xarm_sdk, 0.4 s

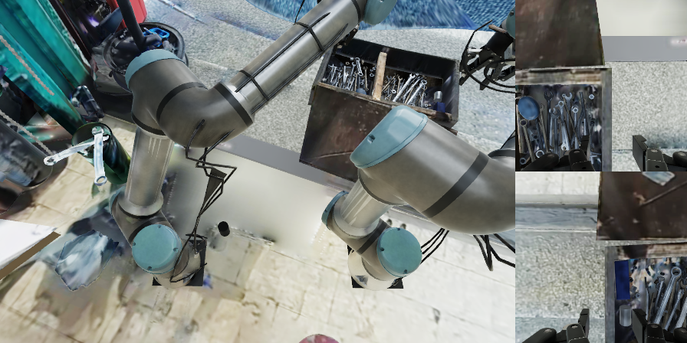R 415 -523 382, 3 -2 -100, 32 95 -1, 48. L 547 -142 381, 3 -1 -100, 34 94 0, 49. Camera -169 49 977, 46 1 -89, 1 -100 0
right.set_servo_cartesian([415.5, -523.3, 382.2, -179.7, 1.7, 161.3])
right.set_gripper_position(469)
left.set_servo_cartesian([546.5, -142.1, 380.7, -180.0, 1.7, 159.8])
left.set_gripper_position(473)

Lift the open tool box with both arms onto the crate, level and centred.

right.set_servo_cartesian([415.4, -522.3, 387.2, -179.8, 1.6, 161.5])
right.set_gripper_position(464)
left.set_servo_cartesian([545.7, -143.1, 384.8, -180.0, 1.5, 159.8])
left.set_gripper_position(471)
